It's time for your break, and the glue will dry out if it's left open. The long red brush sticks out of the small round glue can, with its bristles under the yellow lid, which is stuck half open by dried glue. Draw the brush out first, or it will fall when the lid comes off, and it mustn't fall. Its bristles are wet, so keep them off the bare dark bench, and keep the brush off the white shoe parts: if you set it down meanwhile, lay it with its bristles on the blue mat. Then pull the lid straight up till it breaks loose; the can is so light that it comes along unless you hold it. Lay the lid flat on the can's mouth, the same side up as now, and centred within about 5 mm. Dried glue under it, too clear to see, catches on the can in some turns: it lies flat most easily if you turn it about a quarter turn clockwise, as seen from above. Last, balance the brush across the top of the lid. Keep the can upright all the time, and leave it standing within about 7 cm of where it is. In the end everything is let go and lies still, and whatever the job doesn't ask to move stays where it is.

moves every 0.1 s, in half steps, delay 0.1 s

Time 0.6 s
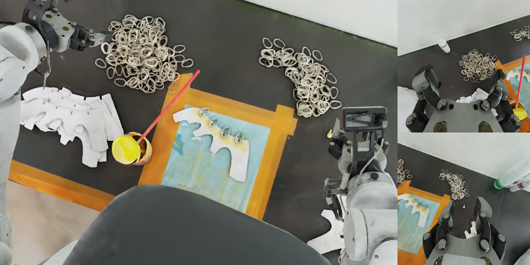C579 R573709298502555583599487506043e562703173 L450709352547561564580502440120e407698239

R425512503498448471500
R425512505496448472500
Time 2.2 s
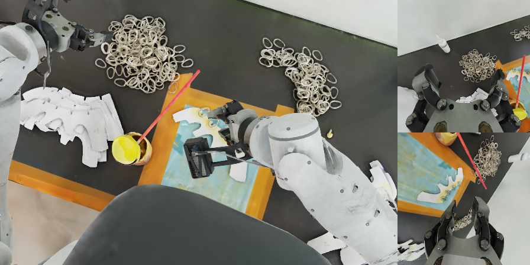C579 R508719299457585530465453581037e591672226 L450709352547561564580502440120e407698239

R432512511501446468500e459358629
R431520516501450468500
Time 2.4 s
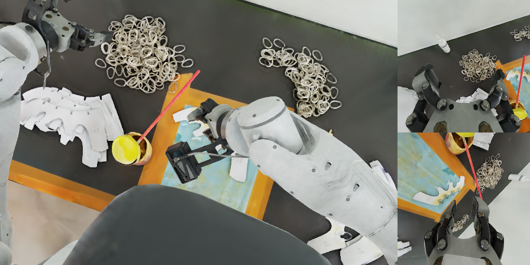C579 R500721299460589522445458573037e587660238 L450709352547561564580502440120e407698239

R425528516500454470500
R433536513500472483500e411444565
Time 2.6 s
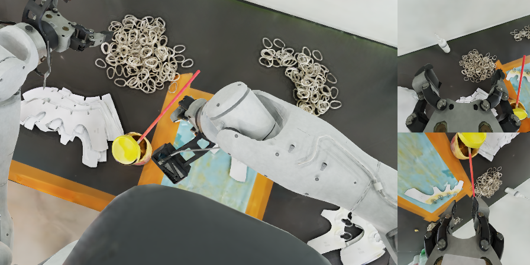C579 R491723301466593515430464562037e579651248 L450709352547561564580502440120e407698239

R450540515501490491500e429472540
R474536509
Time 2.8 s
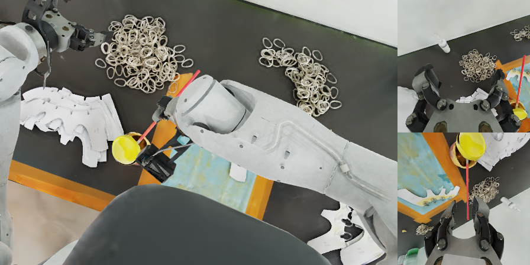C579 R487726302468594514427466559037e573648252 L450709352547561564580502440120e407698239

R480522505
R490512501e484484508
